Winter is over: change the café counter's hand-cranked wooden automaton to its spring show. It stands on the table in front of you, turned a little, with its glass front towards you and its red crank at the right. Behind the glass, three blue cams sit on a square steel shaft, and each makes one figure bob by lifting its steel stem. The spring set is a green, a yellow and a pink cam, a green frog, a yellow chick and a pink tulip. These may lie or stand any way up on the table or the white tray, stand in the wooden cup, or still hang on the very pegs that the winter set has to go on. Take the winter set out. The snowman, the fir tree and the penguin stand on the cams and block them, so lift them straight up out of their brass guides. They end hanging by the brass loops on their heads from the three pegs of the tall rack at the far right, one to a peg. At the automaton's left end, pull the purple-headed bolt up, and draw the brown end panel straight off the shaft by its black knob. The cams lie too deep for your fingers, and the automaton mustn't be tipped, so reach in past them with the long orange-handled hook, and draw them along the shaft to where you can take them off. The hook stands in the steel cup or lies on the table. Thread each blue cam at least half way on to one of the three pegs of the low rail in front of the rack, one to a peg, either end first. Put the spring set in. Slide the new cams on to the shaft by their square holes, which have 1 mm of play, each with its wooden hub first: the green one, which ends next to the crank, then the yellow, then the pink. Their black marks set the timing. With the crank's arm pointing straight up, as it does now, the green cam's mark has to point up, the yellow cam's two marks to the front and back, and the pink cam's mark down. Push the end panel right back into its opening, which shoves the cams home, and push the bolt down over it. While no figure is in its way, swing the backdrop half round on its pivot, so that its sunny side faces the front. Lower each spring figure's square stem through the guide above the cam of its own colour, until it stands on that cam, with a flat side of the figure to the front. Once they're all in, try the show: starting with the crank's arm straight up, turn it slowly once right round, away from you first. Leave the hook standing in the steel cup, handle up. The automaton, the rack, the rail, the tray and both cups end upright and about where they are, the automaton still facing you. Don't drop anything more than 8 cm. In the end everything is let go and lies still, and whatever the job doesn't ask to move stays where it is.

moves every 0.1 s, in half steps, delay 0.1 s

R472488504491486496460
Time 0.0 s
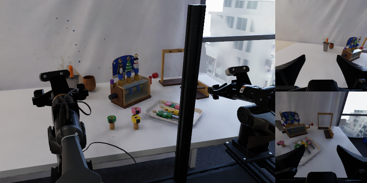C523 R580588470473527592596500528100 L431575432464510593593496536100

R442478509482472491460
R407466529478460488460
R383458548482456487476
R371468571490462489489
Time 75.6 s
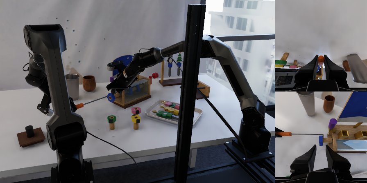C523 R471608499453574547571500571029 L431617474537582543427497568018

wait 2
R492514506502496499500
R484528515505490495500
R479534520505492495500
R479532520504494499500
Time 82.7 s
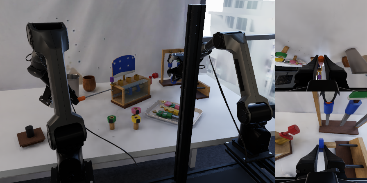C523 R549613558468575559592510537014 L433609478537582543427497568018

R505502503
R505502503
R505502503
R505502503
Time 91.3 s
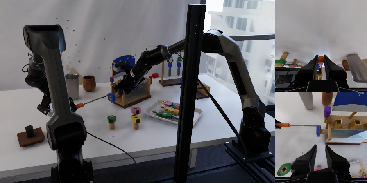C523 R478608495455578544570500571027 L431617475538581545427497568018

R464496537506504508500
R488498532505504505500
R499500520
R500500508
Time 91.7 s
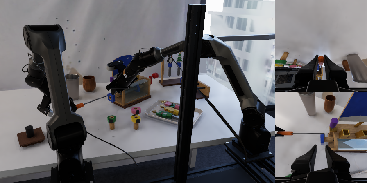C523 R471608499453575547571501571027 L431617475538581545427497568018

R497500503
hold
hold
hold
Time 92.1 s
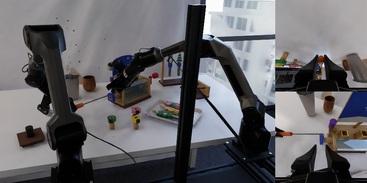C523 R471608499452574547571500571027 L431617475538581545427497568018

hold
hold
R502504499
hold
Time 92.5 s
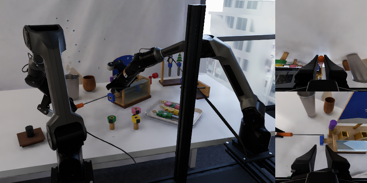C523 R471607499452573548571500571027 L431617475538581545427497568018

hold
hold
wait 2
R492514508501496496500
R485528519503492495500
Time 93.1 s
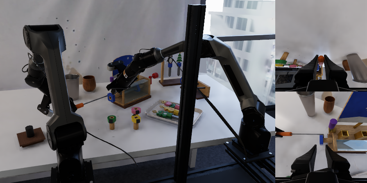C523 R471608499452574548571500571027 L431617475538581545427497568018

R482532522503492497500
R480528522
R479518520
R480512516
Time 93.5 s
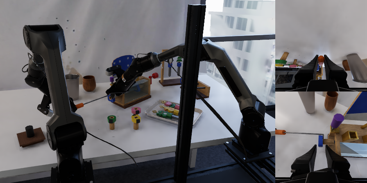C523 R469615502453575547568497573027 L431617475538581545427497568018

R485502511
R490496506
R493492502
R495492503
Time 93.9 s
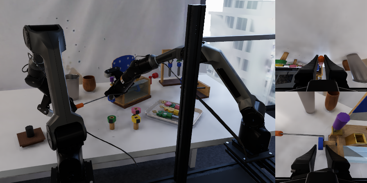C523 R468617504453575547568497573027 L431617475538581545427497568018

R495492503501500502473
R495492503501500502473
R496494501500500502487
R499494504500500500487
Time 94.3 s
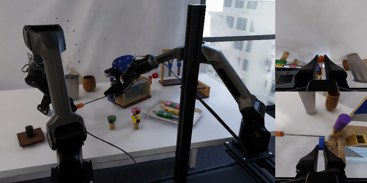C523 R467616503452574547568498574014 L431617475538581544427497568018

R499494504500500500487
R491496494
R483496486
R475496477
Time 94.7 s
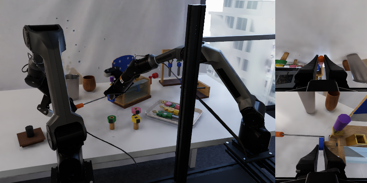C523 R467616503453575546568498573014 L431617475538581544427497568018

R466496469
R461496464
R457494457503494503490
R457494457503492503490
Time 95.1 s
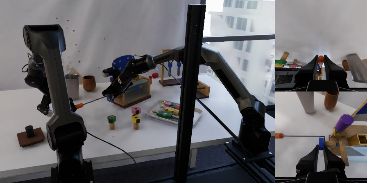C523 R465617502455576548571498571014 L431617475538581544427497568018

R460494461503492503490
R470496470
R476496473
R481496477
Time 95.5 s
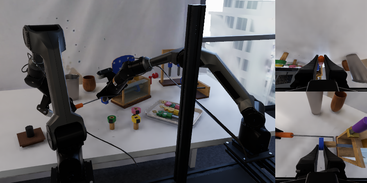C523 R460616497452574547568498573014 L431617475537581545426497568017

R481498477
R485502476
R492506482
R497506485
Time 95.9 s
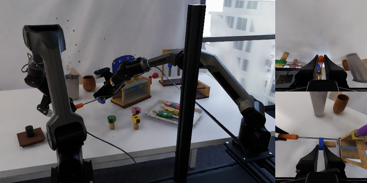C523 R456615495451573547567498574014 L431617475538581545427497568017

R500506490
R502506490
R502506490
R502506490
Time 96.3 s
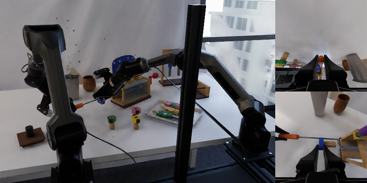C523 R456615495451573547567498574014 L431617475538581545427497568017

R502504490
R502504492
R501504496
hold
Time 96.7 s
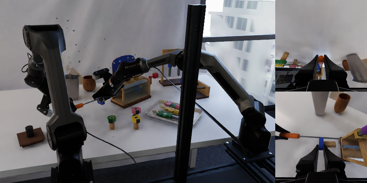C523 R456615494451574547567497574014 L431617475538581545427497568018

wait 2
R514484485
R524464471
R544464445495492495490 L499492504
R554462429492484492490 L498484508
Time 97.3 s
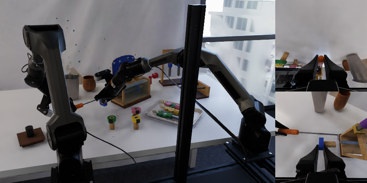C523 R460615491454576546567496574014 L431617475538581545427497568018

R587478466486488488490 L501474513
R614490507484496488490 L502466517
R631496553484508490490 L506466516
R636494576485516492490 L511468515
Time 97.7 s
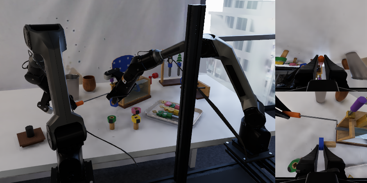C523 R476613485459583538563496577014 L431614476538581544427497568018

R632492582486518497490 L512476511
R629492579487520501490 L508480510
R631494577489522503490 L504486507
R629494579488522505490 L501490506
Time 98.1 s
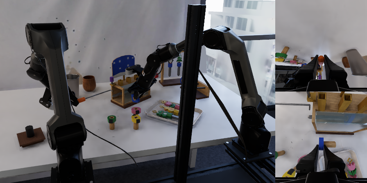C523 R500614498467588535571499570014 L433611477538581544427498568018

R626492582492524508490 L497494505
R626490584494526509490 L497494505
R622490590497528512490 L497494503
R618490597501530513490 L497496503
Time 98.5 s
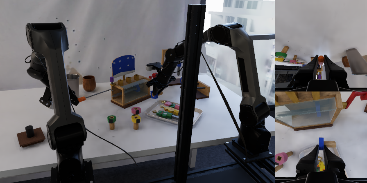C523 R522615512471590533581505558014 L433610478538581544427497568018

R610488605505528512490
R604486614507528512490
R589488616510526511490
R578492612510524511490
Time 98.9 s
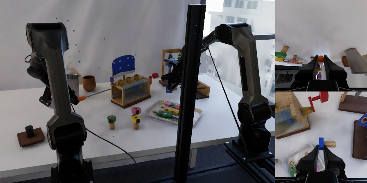C523 R541614528472588539589509544014 L433610478538581545427497568018

R565494586508516508490
R557496563507510506490
R542498539505504503490
R531498526
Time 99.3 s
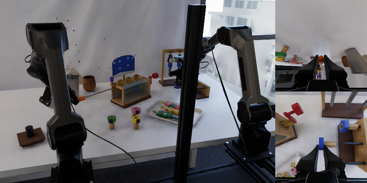C523 R552614541473586544593510536014 L433610478538581545427497568018

R517498516
R507496512
R502494511
R500494508
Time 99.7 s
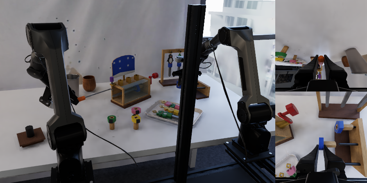C523 R555615543473585544593510536014 L433610478538581545427497568018

R500494508
R500494508
R501496506
R501498504
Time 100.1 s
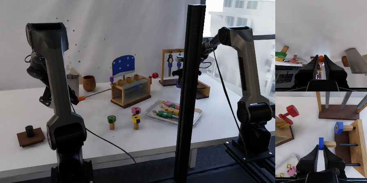C523 R555614544473585545593511536014 L433610478538581545427497568018

hold
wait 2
R504502501 L505500505
R508504500 L512500511
R512504501 L515500514
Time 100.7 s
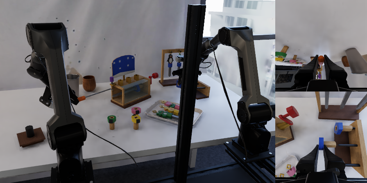C523 R555614544472585545593511536014 L434609478538581544427497568018

R512506501 L514502518500500500490
R509506498 L514502520
R505506497 L511504521
R503506497 L515506524
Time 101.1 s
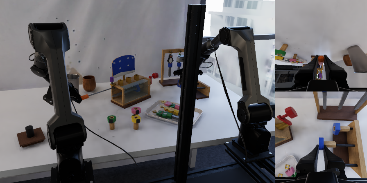C523 R556614545472584546593511536014 L437609481539581544428497569018

R503506497 L518508527
R505506497 L523508530
R507506498 L525506533
R509506498 L526506535
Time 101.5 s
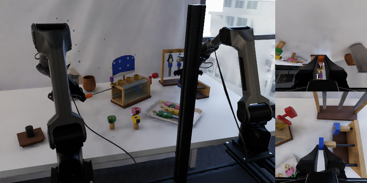C523 R557614545472585546593511536014 L441609485539581544428497570018

R510506500 L526506535
R510504502 L528506536
R510504502 L528506538
R506502501 L530506538
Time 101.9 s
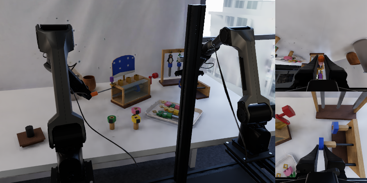C523 R558615545472585545593511536014 L446609490539581544428497569018

L529506540
L531508541
L531508541
L533506541500498500490
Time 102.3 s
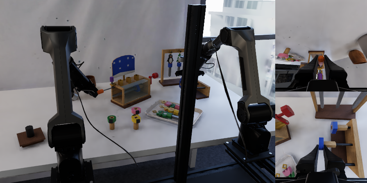C523 R559615545472585545593511536014 L452609496539581544428497569018

L530506538
L521506530
L516508527
L513508524
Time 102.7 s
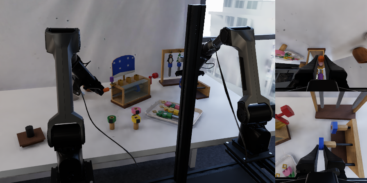C523 R559615545472585545593511536014 L458608501540581543428498570018

L511506521
L510506519
L508506516
L508508516
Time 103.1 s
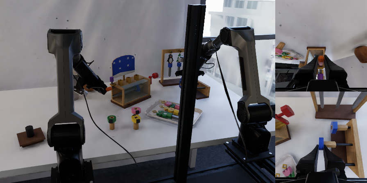C523 R559615545472585545593511536014 L460608504540581543428498570018

L508508516
L506506516
L503506513
L498506510
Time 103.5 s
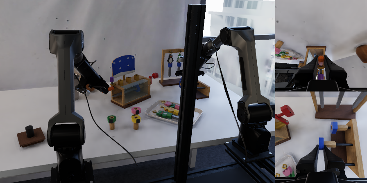C523 R559615545472585545593511536014 L462609506540581543428498570018

L496508507
L497508505
L497506505
L497506505
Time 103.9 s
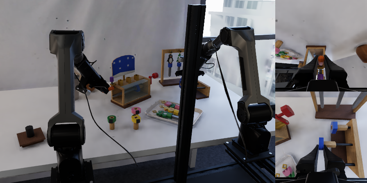C523 R559615545472585545593511536014 L462609506540581543428498570018

L497506503
L497504503
hold
hold
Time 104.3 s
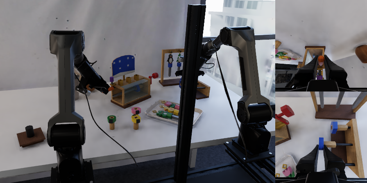C523 R559615545472585545593511536014 L462610507539581544428498569018

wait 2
R504502501 L500506500
R508502502 L500516500
R512502503 L503524497
R515502506 L506530493
R519502507500498500490 L511532488
